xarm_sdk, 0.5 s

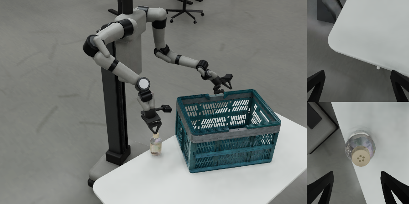R 379 -395 167, 8 11 -99, 77 -63 -1, 63. L 589 269 59, 73 11 -67, -3 -98 -19, 89. Base. Camera 978 -1603 1250, -36 74 -56, 90 44 0
right.set_servo_cartesian([379.2, -395.5, 167.1, -179.6, -7.9, 50.6])
right.set_gripper_position(597)
left.set_servo_cartesian([589.1, 268.5, 58.8, -164.0, -45.5, -13.5])
left.set_gripper_position(843)
base.move(0.0, 0.0, 0.0)

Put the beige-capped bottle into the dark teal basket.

right.set_servo_cartesian([385.0, -388.1, 144.4, -179.7, -7.2, 50.8])
right.set_gripper_position(618)
base.move(-0.1, 0.0, 0.0)
